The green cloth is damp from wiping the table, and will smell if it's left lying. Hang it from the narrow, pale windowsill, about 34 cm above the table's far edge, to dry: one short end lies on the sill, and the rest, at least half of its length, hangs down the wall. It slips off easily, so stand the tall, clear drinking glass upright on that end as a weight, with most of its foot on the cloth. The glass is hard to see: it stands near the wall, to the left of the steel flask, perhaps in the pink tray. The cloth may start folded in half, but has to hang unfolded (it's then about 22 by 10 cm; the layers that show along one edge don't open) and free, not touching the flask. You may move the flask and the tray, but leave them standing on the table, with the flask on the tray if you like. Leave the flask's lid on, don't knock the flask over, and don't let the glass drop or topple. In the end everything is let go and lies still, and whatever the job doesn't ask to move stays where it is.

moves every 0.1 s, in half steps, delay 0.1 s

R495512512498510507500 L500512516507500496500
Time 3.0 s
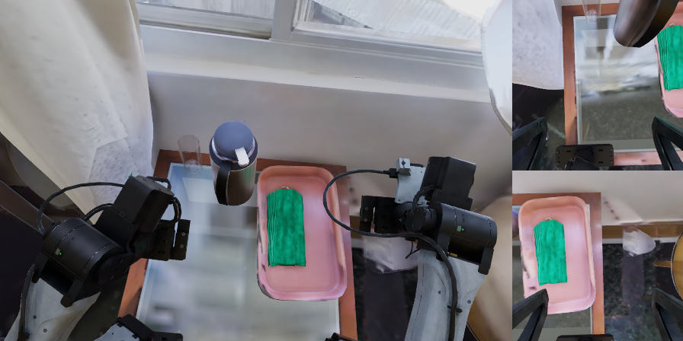C560 R574655316505589545600499492098 L461654307503589545599502489098

R488524524497518513500 L500524533515500494500
R477546547494536526489 L504544563530502488500
R467566566492550535489 L508548589544504485500
R461578580490564542486 L514546610555506482495
R458582587488572542492 L520536627563508482495
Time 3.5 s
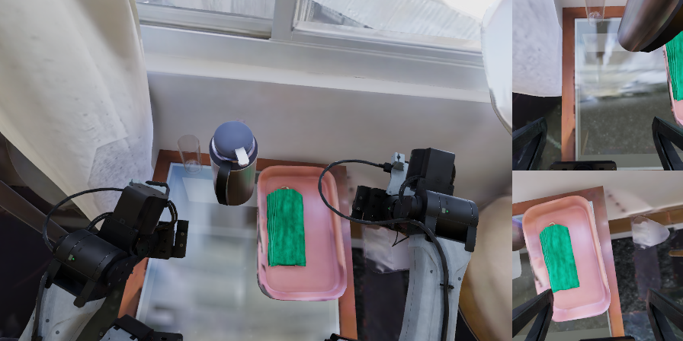C560 R571662322501592540597510476086 L459666312504586551600500491097

R454582588488578542488 L524528634570508482495
R452584587488582540492 L525520638574508483500
R449586581487584538488 L523512639579506486500
R444588580485584539491 L519504640581504487500
R441592577482586536487 L517498638584502489495
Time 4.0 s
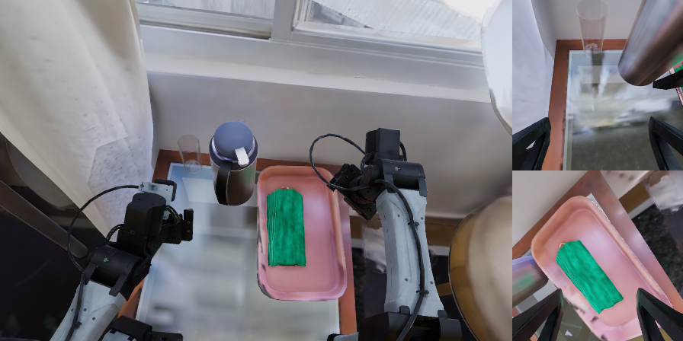C560 R561680338494595530572525436068 L460685330510568573599497489092

R441596575480586534491 L515492639586500490495
R435598570479586532488 L512486635589498492495
R435592570480586528492 L509474632592496495500
R440588565483580523489 L506462618590494496500
R447588559485574520493 L500458605586492497500
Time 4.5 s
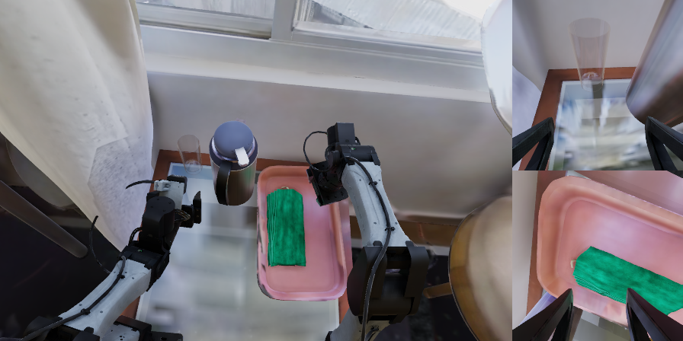C560 R549701351488598518528521406049 L463701350512545588599499487085

R465584540489554513500 L495442576571492496500
R479580524494536508500 L492424548561492495500
R489550513499520504500 L490410525550494493500
R494532501499512502500 L489422513538496494500
R494518500496506501500 L489452507522496498500
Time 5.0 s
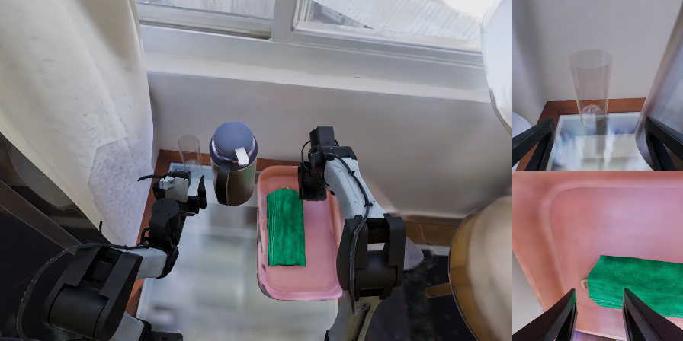C560 R544715358486598517501517402045 L464700361511521597599501489085

R495514495 L490470502515496500500
R496516491494502500500 L490478501510496499500
R496514491494500500500 L492482500508496500500
R496512493 L494488500506498500500
R496510493 L496492501
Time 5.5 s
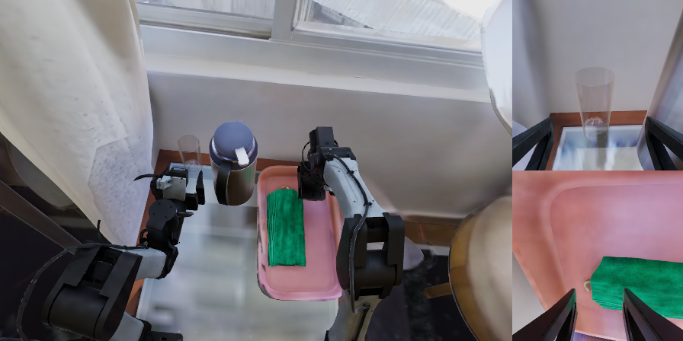C560 R544716358486597518498518402045 L463695361509514599600501490085

R498506492
R499502494
R501500496 L502504500
R501500496 L502504500
L502504500
L502504500
L502504500
L502504500
L502504500
L502504500
L502504500
L502504500
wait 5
R498522500502500500494 L504514524504500499500
R498544500502498500494 L506526546508500498500
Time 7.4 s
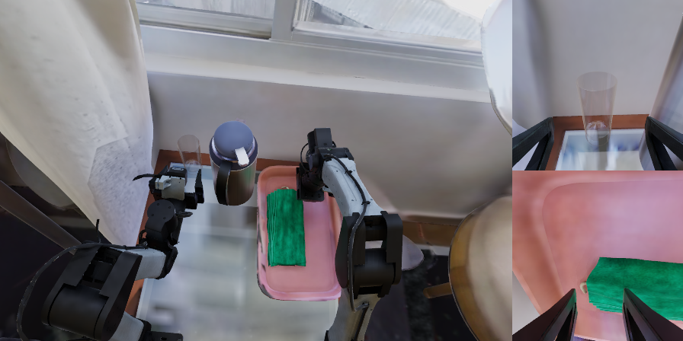C560 R544718357486598516499516401043 L462695361509512599600501491085

R497552503502498500488 L507526568514500497500
R497544513504498501488 L505496575524500496500
R496532517506498500492 L504466563530500495500
R498520515 L504458555528500495500
R497510513 L504462547522500496500
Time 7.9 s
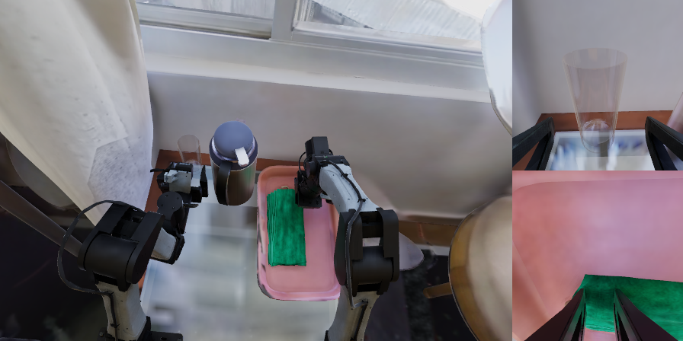C560 R544725356486598514499514401028 L463706371508513599600502492085

R499508513 L503470543518500497500
R499510511 L500476531514500497500
R498510509 L498480525512502497495
R498510509 L500480525510502498495
R498508507 L501480527510500498500
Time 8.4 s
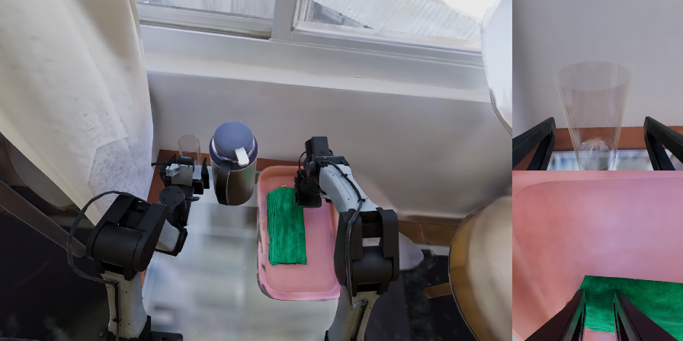C560 R543725357486598516499516401028 L464705377508508599600501492082

R499508504 L501480529510500498500
R499508502 L501486527508500498500
R498506500 L501488527508500500500
R500504500500500500494 L499488521506500500500
R500504498498500500494 L498486515506500499500
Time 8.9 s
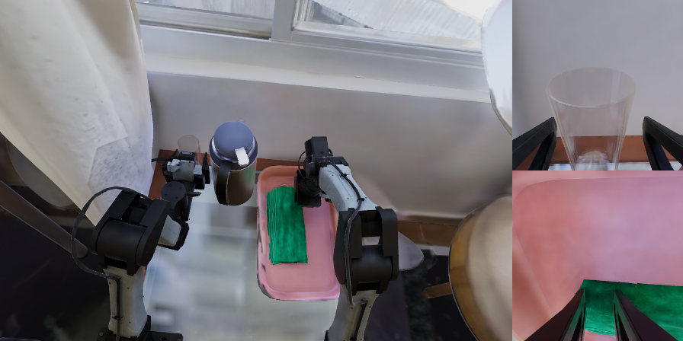C560 R543726357486598516499516401027 L465705381508506599600501492080

R500502498500500500488 L497484511506500499500
R500502498500500500488 L497484511506500499500
R500502498500500500489 L497484511506500499500
R501502498498500500492 L499484511506500499500
R501500498498500500494 L498486509
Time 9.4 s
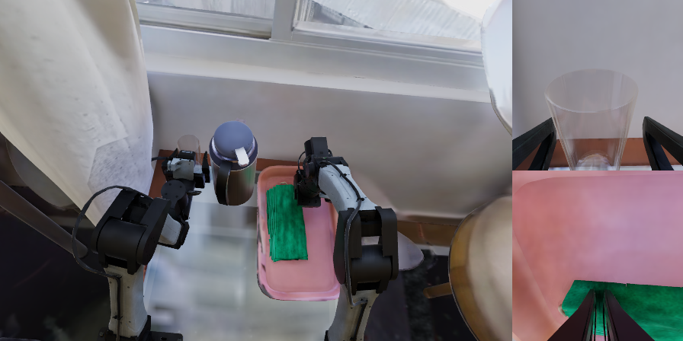C560 R543726357486598516500517401008 L464704382508505600600501492080

R501500498500500500495 L499492504
hold
hold
hold
hold
R502498500500500500504
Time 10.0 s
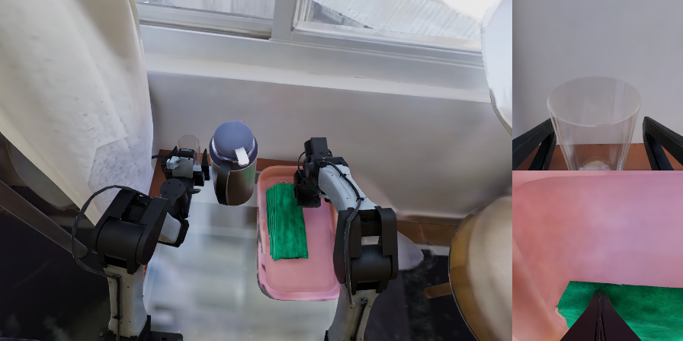C560 R543726357486598516500516401000 L464703382508503600600500492080

hold
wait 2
R500486500498500500514 L498500500
R500474502498500500507 L496502499
R501474504
R502476510498500500520
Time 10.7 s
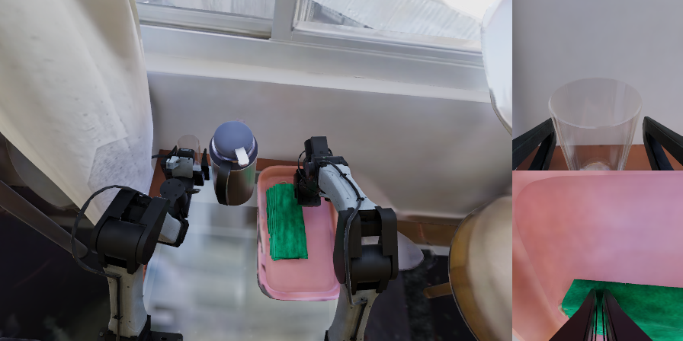C560 R543726358486598517500517401007 L464703382508503600600500492080

R501478520500500500524
R503480526502498500514
R503482526
R503484520
R503488518
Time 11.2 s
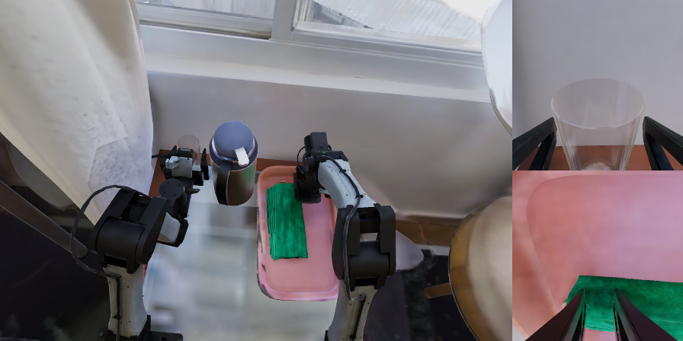C560 R543725360486598515501515401028 L464702382508503600600500492080

R502494516
R503498518
R503494518
R500490516
R502490514
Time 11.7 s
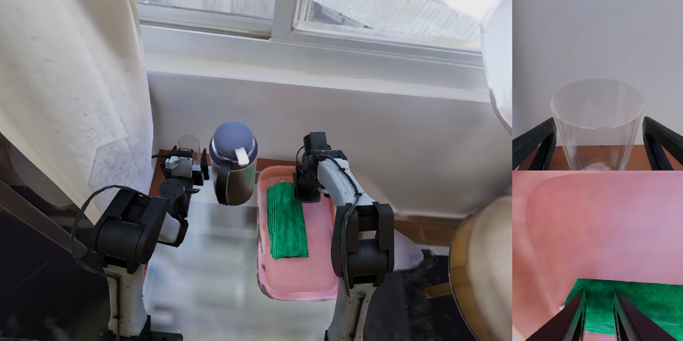C560 R543726360486598514502514401028 L464702382508503600600500492080

R502490514
R502490514
R502490514
R501490512
R500492508
R499494504
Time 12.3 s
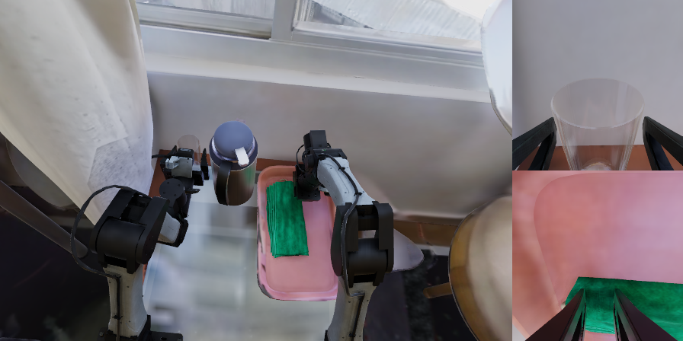C560 R543725361486598515502515401028 L464702382508503600600500492080

R500496502
hold
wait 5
R500488500
R500480502
R500482502
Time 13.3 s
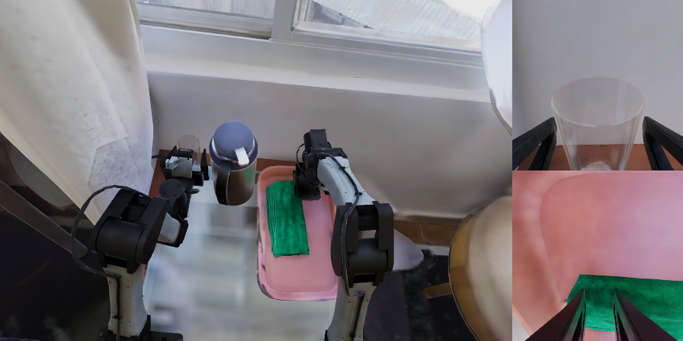C560 R543724362486598515502516401028 L464703382508503600600500492080

R500486500
R502494501502498500500
R504496507506496500500
R506496515508494500500
R505496511506494500500
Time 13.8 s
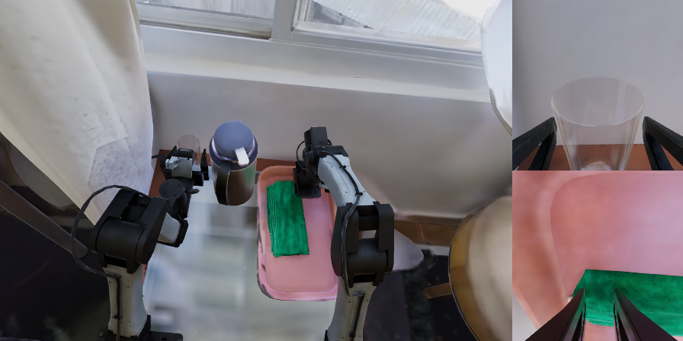C560 R543723363486598516503517401028 L464703382508503600600500492080

R505502511506496500500
R502508510507496502500
R501510510507498502500
R501510506
R502512500
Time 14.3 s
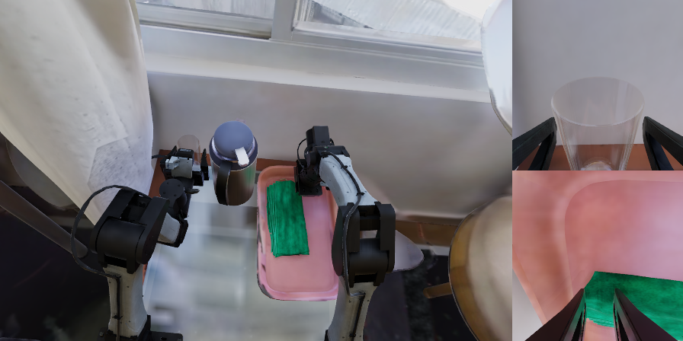C560 R543723365485597520505520402028 L464703382508503600600500492080

R501510496
R501512496
R500512494
R501508496
R501504498
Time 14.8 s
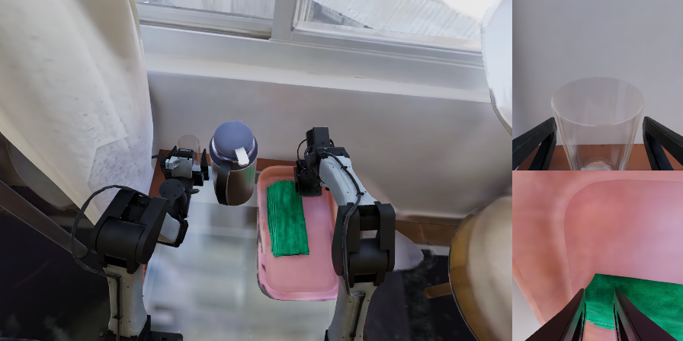C560 R543724365485597520505521402028 L464703382508503600600500492080

hold
hold
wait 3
R500502500
R500502502
R500502502500500500494 L500500500500500500494
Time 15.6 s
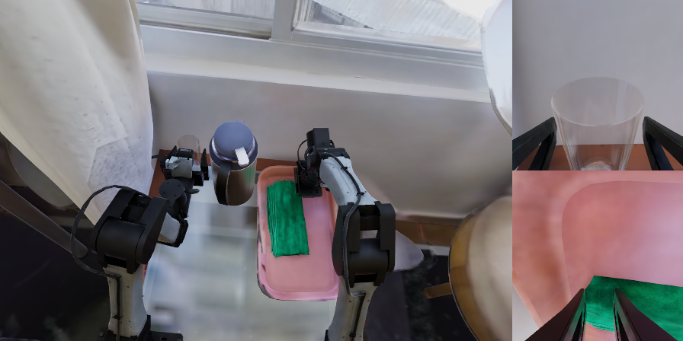C560 R544724365484597520505521402028 L464703382508503600600500492080

R500502502500500500494 L500500500500500500494
R500502502500500498488 L500500500500500500488
R500502502500500498488 L500500500500500500488
R500502502500500500489 L500500500500500500488
R500502502500500500492 L500500500500500500488
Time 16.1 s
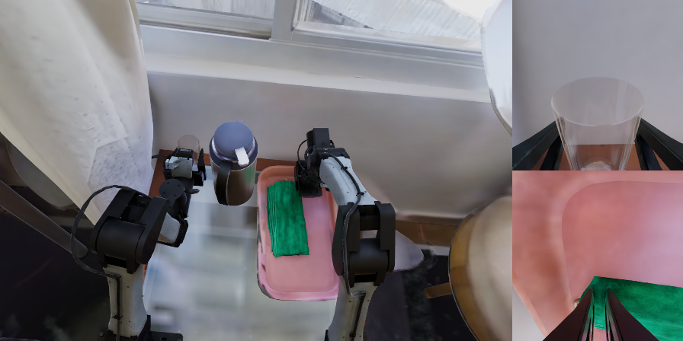C560 R544724365484597520505521402012 L464703382508503600600500492063

R500500502500500500494 L500500500500502500488
R500500502500500500495 L500500500500500500494
L500500500500500500494
L500500500500500500494
R500496502 L500500500500500500504
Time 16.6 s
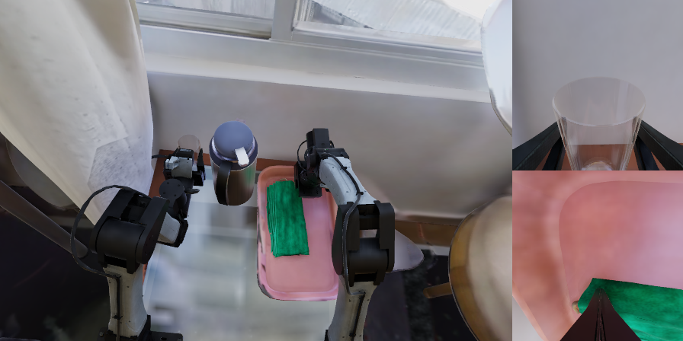C560 R544725365484597519505520402000 L464703382508503600600500492061

R500496502500500500504
R500496502
hold
hold
hold
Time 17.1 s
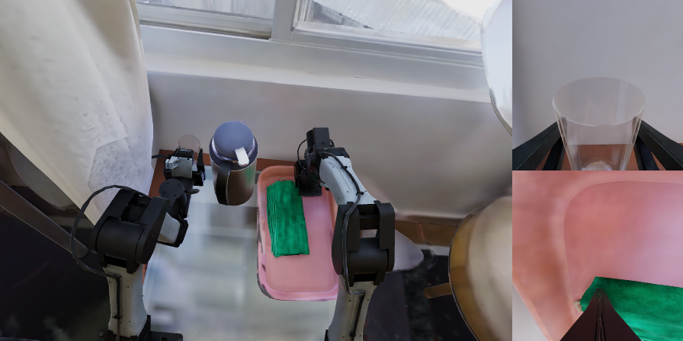C560 R544724365484597520505521402000 L464703382508503600600500492061

hold
hold
hold
hold
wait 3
R500500500502500500529
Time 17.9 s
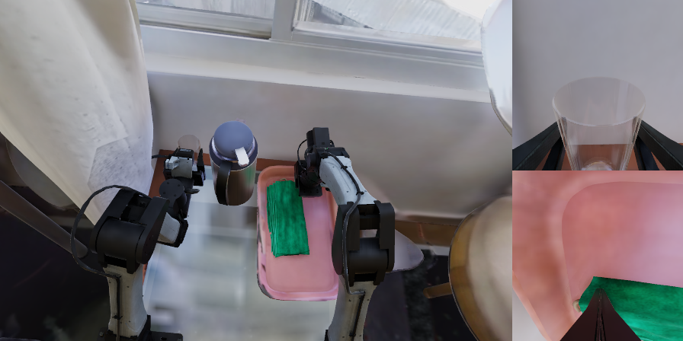C560 R544724365484597519505520402000 L464703382508503600600500492061

R500500500502500500529
R500500502502500500519
R500500502
hold
hold
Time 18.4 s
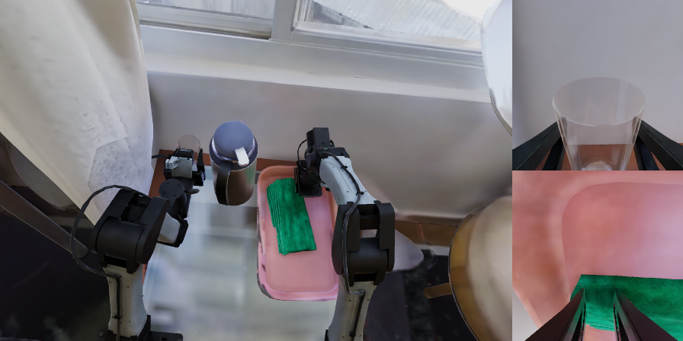C560 R544724365484597519505520402028 L464703382508503600600500492061

R500502502494502500500
R500504502487502499500
R500506502489502499500
R499508496491502498500
R500508492493502498500
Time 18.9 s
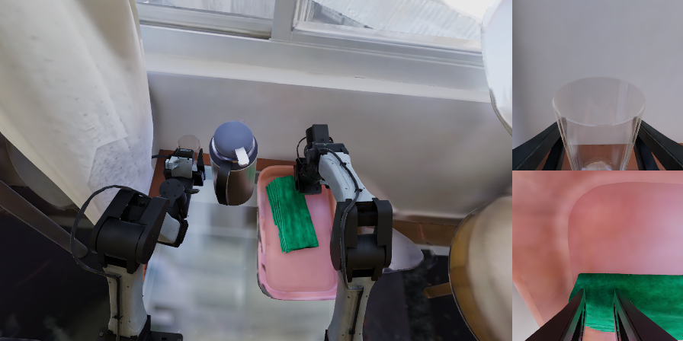C560 R543724366484597517505518402028 L464703382508503600600500492061

R500506492494502500500
R500506494496502499500
R500504494
R500504494
R500504494
R501504496
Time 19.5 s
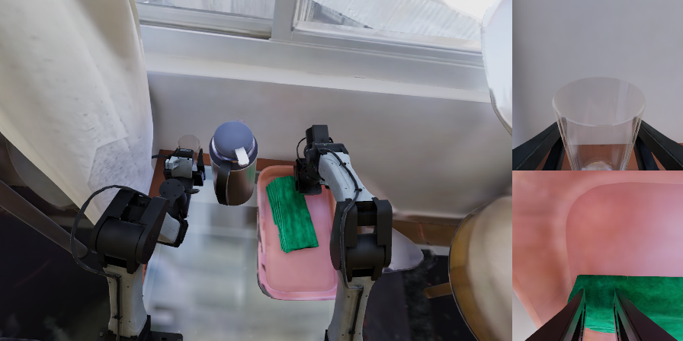C560 R544725366485597517505518402028 L464703382508503600600500492061

R501502498
hold
hold
hold
hold
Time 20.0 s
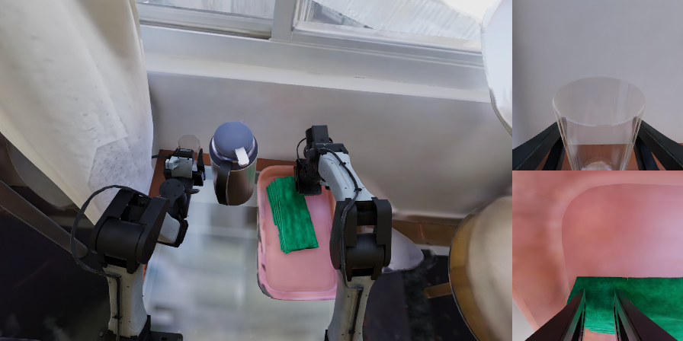C560 R544725366485598516504517401028 L464703382508503600600500492061

R500500500500500500494
R498500500500500500494
R499500502500500500488
R499500502500500500488
R501500504502502500489
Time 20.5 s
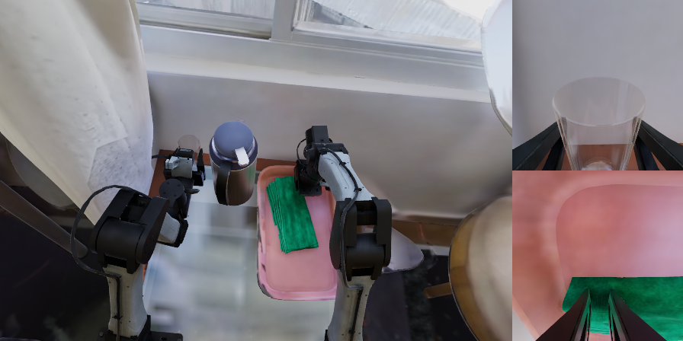C560 R544725365485598514504515401017 L464703382508503600600500492061

R501500504502500500492
R499498504502500500494
R499498502502500500495
hold
hold
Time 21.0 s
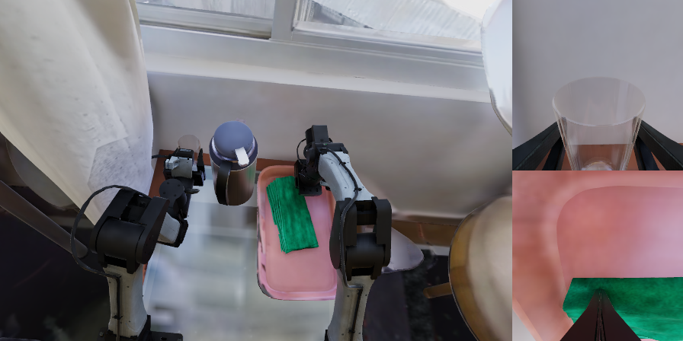C560 R544725365486598514504515401000 L464703382508503600600500492061

hold
hold
R500500500500500500504
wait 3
R500504500
R500508500
R500508500
R500506498
R499508482
R499508465
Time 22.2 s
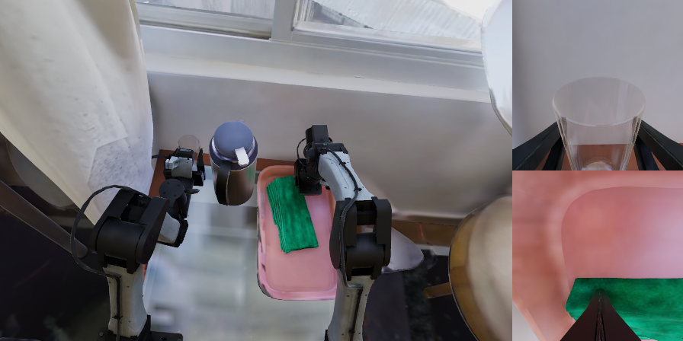C560 R544726366486598516504516401000 L464703382508503600600500492061

R500504451
R500502442
R499502438
R496500437
R495500450494500500500
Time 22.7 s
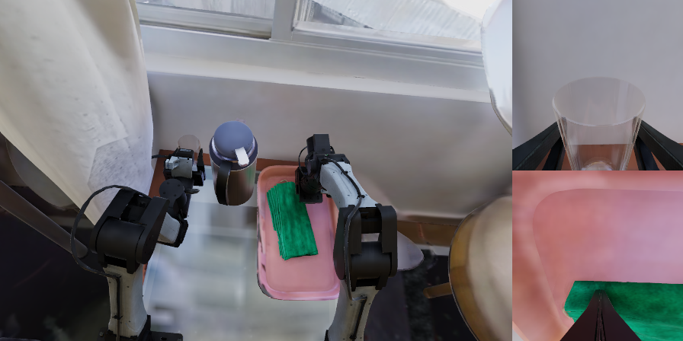C560 R544726360486597518503519402000 L464703382508503600600500492061

R495500464494498500500
R494486477
R495470479
R493462487494496500514
R491456498492492500513
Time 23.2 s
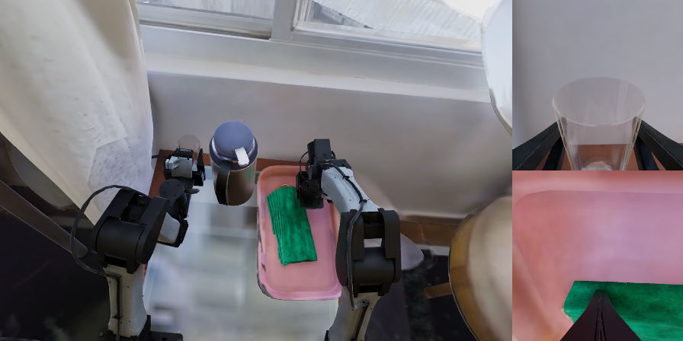C560 R545726356486598517503517402002 L464703382508503600600500492061

R490458511496490501530
R490474511494488501522
R492496502490488501512
R491504498488488501500
R490502501490488501500
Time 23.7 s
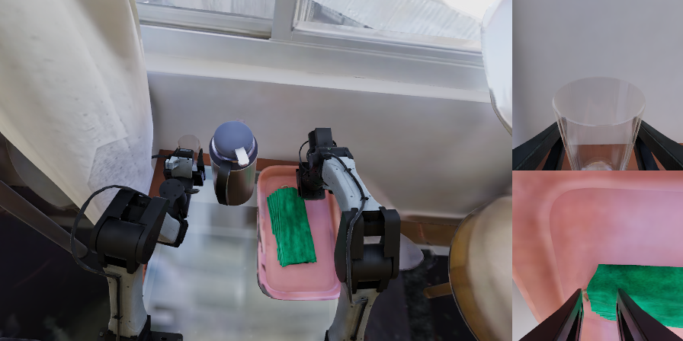C560 R544720360486598516505517402033 L464703382508503600600500492061

R491494498492490502500
R491494496494490501500
R491496490495492503500
R491496490497494503500
R492498492497494503500
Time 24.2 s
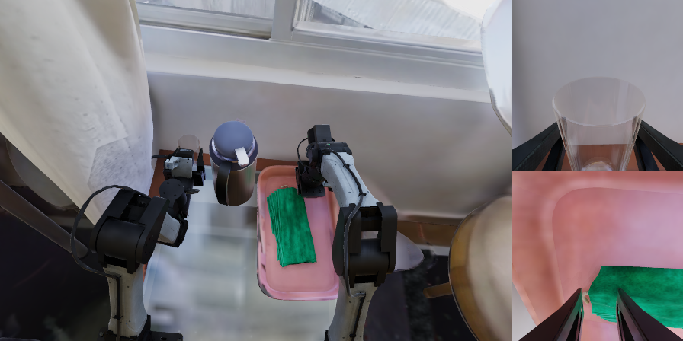C560 R544721361486598513508514401033 L464703382508503600600500492061

R492496492497494503500
R492496494497494503500
R493496498
R494498500
hold
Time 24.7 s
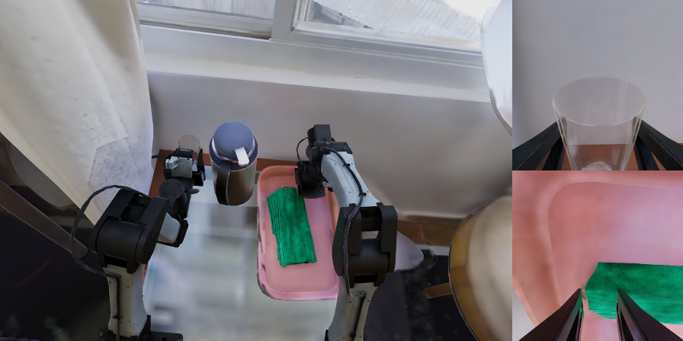C560 R544720360484598511510513401033 L464703382508503600600500492061

hold
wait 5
R503508505498500499500
R507514511
R507518513496498499500
R508514506
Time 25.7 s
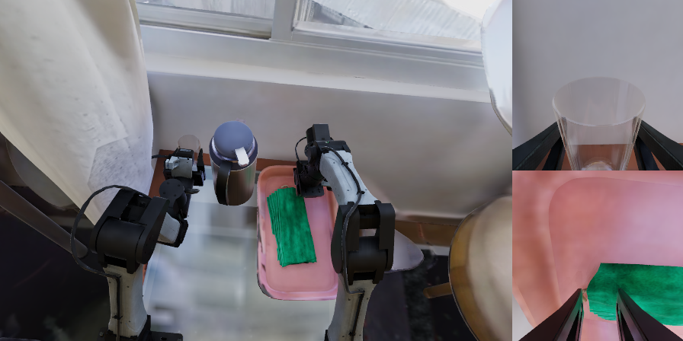C560 R543722361484598510511511401033 L464703382508503600600500492061

R509510504
R508510500
R508514500
R508518500
R508516500
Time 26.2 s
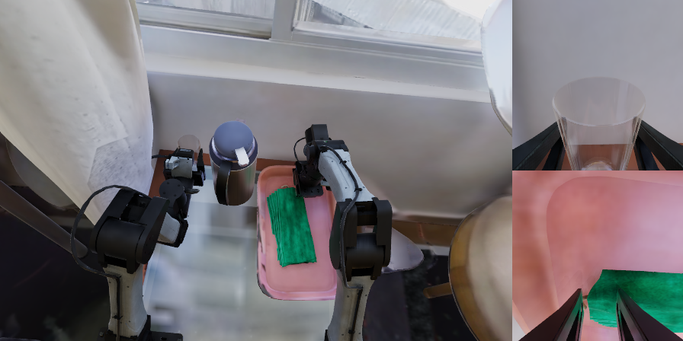C560 R543724362484598508512510401033 L464703382508503600600500492061

R508514498
R508512498
R508510498
R508510498
R507508496
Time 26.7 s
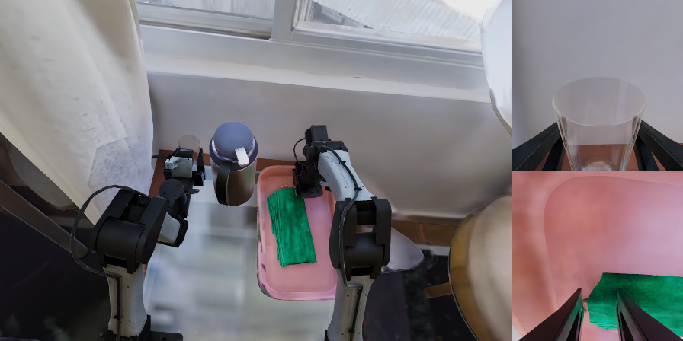C560 R543725362484598508512510401033 L464703382508503600600500492061

R505506497
R503504497
hold
hold
hold
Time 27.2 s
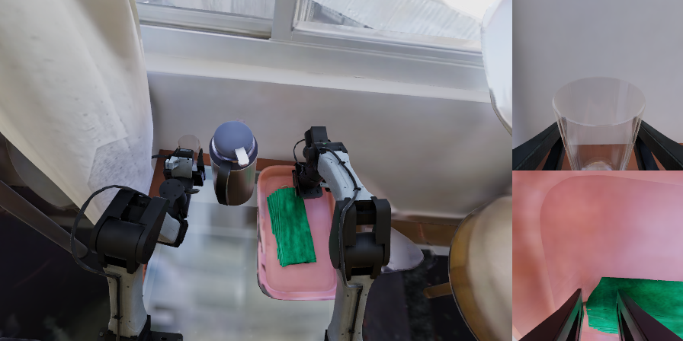C560 R543726362484598508512510401033 L464703382508503600600500492061

hold
R502500500498500499494
R502500500498500499494
R502498500500500498488
R500498502500500500488
R501498504500500500488
R501498504500500500489
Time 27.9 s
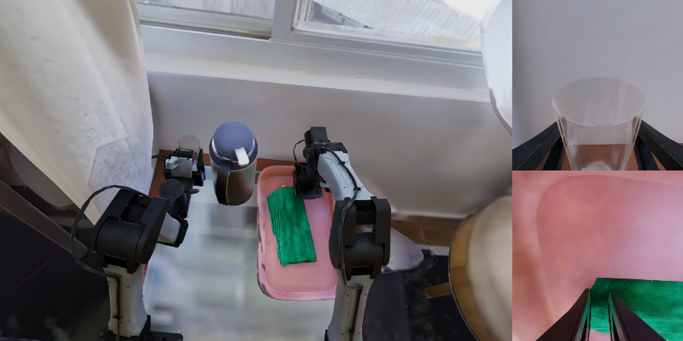C560 R543726361484598508512510401017 L464703382508503600600500492061

R500498502500500500491
R502498500500500500494
R501498498500500498495
R500498500500500498495
R500498500500500500495
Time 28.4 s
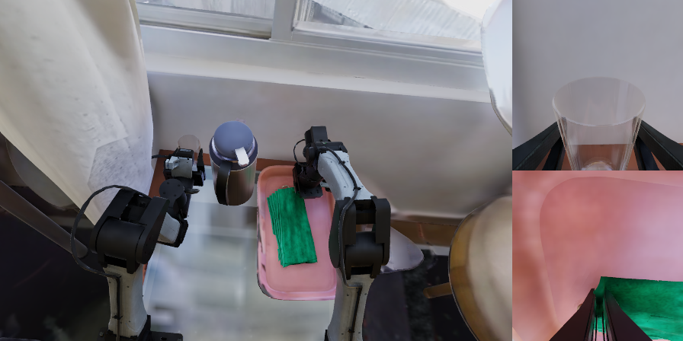C560 R543726362484598508512510401009 L464703382508503600600500492061

R500498500500500500504
hold
hold
hold
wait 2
R500476498 L500482484
